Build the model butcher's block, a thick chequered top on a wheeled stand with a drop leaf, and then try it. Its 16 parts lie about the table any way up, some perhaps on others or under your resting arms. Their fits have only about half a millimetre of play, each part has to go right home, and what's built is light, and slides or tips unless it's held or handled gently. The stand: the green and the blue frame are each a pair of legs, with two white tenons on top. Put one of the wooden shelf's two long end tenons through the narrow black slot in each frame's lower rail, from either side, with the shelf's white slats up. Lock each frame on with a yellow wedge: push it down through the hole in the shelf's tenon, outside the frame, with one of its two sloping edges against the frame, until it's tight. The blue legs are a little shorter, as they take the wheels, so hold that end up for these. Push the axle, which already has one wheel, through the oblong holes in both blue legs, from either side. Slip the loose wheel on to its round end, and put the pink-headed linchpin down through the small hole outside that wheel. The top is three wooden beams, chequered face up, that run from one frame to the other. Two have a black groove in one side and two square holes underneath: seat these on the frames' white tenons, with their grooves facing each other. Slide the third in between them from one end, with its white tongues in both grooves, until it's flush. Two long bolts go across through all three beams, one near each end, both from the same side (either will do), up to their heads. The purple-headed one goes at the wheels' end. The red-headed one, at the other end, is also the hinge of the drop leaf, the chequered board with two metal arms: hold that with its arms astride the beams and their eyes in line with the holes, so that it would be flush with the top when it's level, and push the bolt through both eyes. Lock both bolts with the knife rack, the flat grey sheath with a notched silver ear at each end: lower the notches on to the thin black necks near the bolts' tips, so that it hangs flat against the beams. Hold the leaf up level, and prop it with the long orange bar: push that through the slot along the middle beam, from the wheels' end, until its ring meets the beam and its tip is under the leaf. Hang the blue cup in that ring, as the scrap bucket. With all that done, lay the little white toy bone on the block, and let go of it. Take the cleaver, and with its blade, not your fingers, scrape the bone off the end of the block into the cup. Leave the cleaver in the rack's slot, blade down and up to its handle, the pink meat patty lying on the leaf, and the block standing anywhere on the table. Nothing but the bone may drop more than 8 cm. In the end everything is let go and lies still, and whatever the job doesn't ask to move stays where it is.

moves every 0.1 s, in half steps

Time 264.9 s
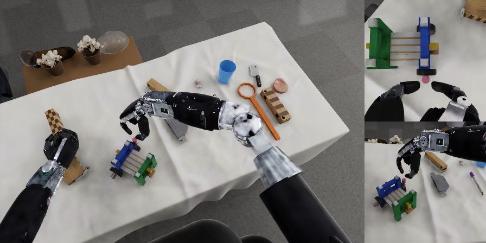C563 R460665325484592466413503550017e535614306 L396672330450518585586499551029e404638230

L499486498
hold
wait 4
L476468475498502499490
L453436450496506501490
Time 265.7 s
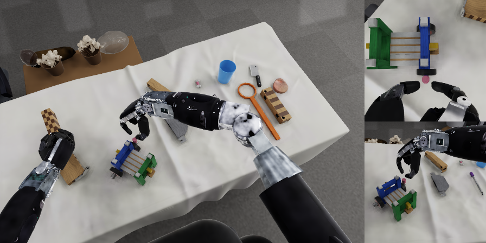C563 R460665325484592466413503550018e535614306 L393666326452520586587499549029e401634226

L436418436493508502490
L439418432494510500490
L482420427493512502490
L527424420491512504490
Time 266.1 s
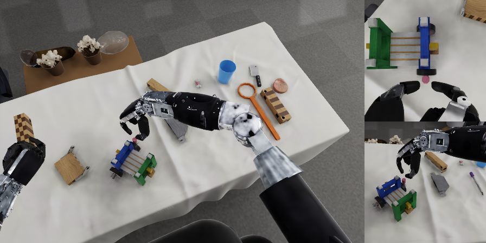C563 R460665325484592466413503550018e535614306 L387650311459524588591502542029e394621210

L568440429490514506490
L589454439492514508490
L606468445492518508490
L606474450489518510490
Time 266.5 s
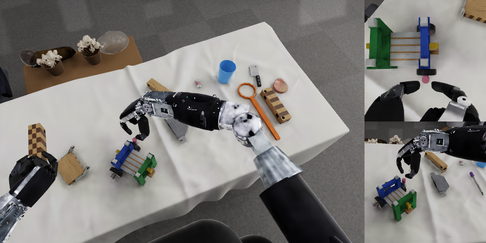C563 R460665325484592466413503550018e535614306 L406640299467529590595510531029e393611199

L611476455489518511490
L615476458493518513490
L616480460494518515490
L616482462492520516490
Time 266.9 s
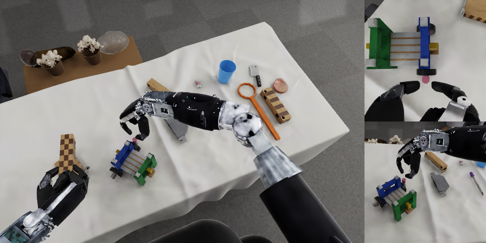C563 R460665325484592466413503550018e535614306 L427637290474532591596520520029e394608197

L620486468493520517490
L624488471495520517490
L627492474495522517490
L628494478497522518490e517556614
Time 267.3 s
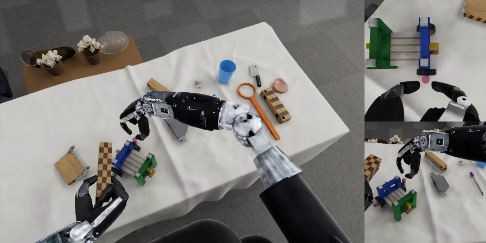C563 R460665325484592466413503550018e535614306 L455635283482534592593537505029e395615214

L629502489499522520490e538558638
L632510496499522518490
L624526514499520520490
L615540533501520521490
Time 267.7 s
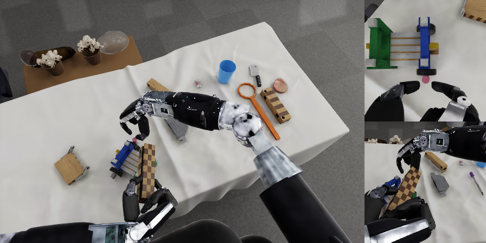C563 R460665325484592466413503550018e535614306 L480639285489532594586551493029e407624241

L588558557501518521490e575488590
L561570576501516521490e561474566
L541572587505512520490
L537576588504512518490
